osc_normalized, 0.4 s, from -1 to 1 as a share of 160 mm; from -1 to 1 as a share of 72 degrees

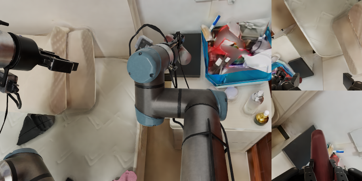R 644 101 738, 71 8 -70, 69 -25 67, 35. L 376 304 910, 49 -2 -87, 1 100 -2, 87. Camera 218 -119 1356, 32 38 -87, 50 -85 -19

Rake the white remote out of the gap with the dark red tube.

[0.000, 0.000, 0.000, 0.001, 0.000, -0.001, 1.00, 0.000, 0.000, 0.000, 0.000, 0.000, 0.000, -0.99]
